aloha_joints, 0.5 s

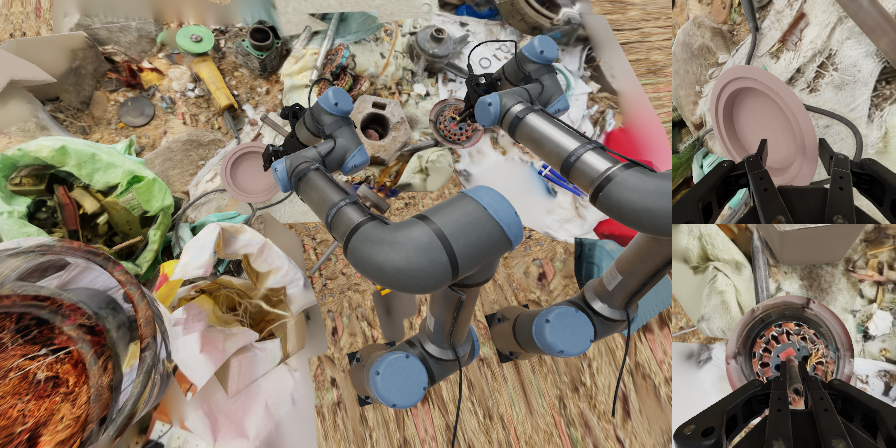R joints -85 -117 -93 -56 100 -86, 656 -242 67, 6 18 -98, 100 0 6, 15. L joints -76 -119 -101 -45 120 14, 607 359 41, -4 50 -86, -1 -86 -50, 60. Camera 143 426 1051, 25 -18 -95, -24 -96 12
[-1.331, -2.071, -1.763, -0.780, 2.092, 0.253, 0.68, -1.486, -2.046, -1.626, -0.974, 1.753, -1.497, 0.17]

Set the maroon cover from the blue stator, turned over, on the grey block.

[-1.372, -1.930, -1.718, -0.927, 1.987, 0.328, 0.72, -1.485, -2.024, -1.611, -1.007, 1.753, -1.497, 0.00]
